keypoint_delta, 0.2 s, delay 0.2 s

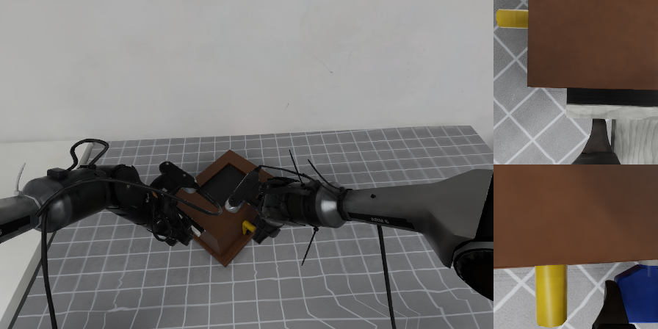R 43 543 323, 0 91 42, 62 -33 71, 40. L -155 500 272, 19 96 21, 76 -1 -65, 45. Camera 597, -2 75 66, 100 3 0

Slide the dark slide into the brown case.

R500500500525487528475513472 L505498506506500501499499507
